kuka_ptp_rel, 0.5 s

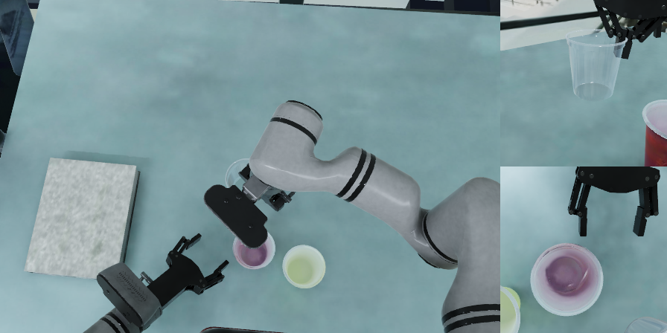R joints 81 105 -118 -68 -115 -94 106, 345 6 134, 7 9 -99, 64 76 11, 3. L joints 35 -102 128 103 77 20 -83, 244 92 58, 67 -58 -46, -64 -77 3, 64. Camera 126 6 963, 30 2 -95, 7 -100 0

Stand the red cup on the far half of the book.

R: PTP_REL {A1 -1.13, A2 -3.23, A3 1.69, A4 -8.53, A5 2.23, A6 -4.74, A7 4.57}
R: GRIP(0.0)
L: PTP_REL {A1 5.86, A2 -8.63, A3 -4.69, A4 -8.98, A5 -8.91, A6 14.28, A7 21.88}
